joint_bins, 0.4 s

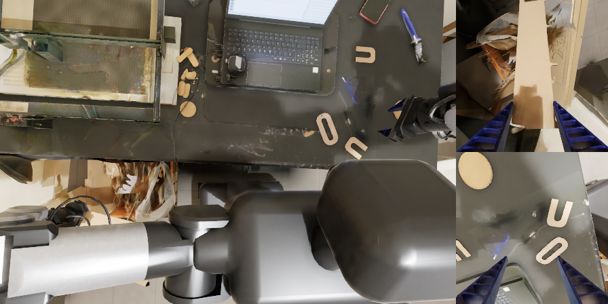R joints -40 -108 53 -121 -96 58 56, 261 -377 163, 0 0 -100, -89 45 0, 74. L joints -14 115 -100 -99 -3 -16 111, -45 586 74, -15 -3 -99, -90 43 12, 60. Camera 159 202 992, 1 -9 -100, 0 -100 9

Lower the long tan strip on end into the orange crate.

128 128 128 128 128 128 128 184 129 121 129 133 128 133 126 45
